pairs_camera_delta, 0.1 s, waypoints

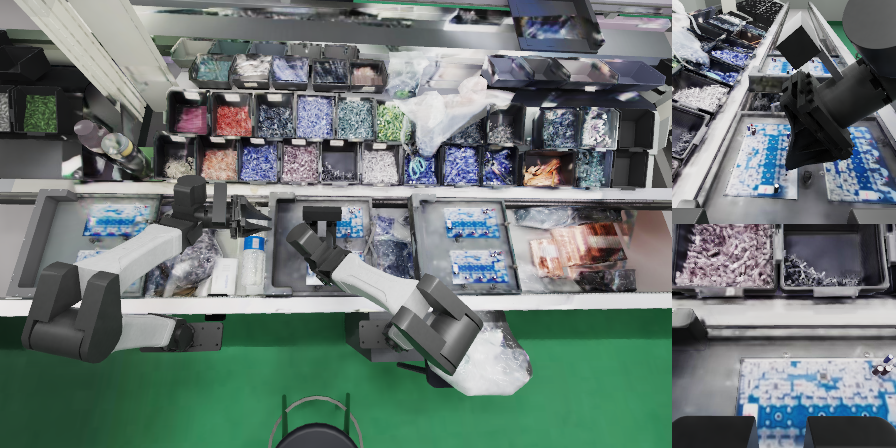R -42 27 854, -4 -53 85, 100 1 6, 3. L -182 0 786, 96 3 29, 7 95 -31, 24. Camera 956, 6 -31 -95

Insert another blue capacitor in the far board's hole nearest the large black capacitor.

R: position x=-2 y=+1 z=+3 rotation rx=-0.2 ry=-0.9 rz=+1.0 grip=-3 | L: position x=+0 y=+0 z=+0 rotation rx=-0.5 ry=+0.1 rz=+0.3 grip=-1
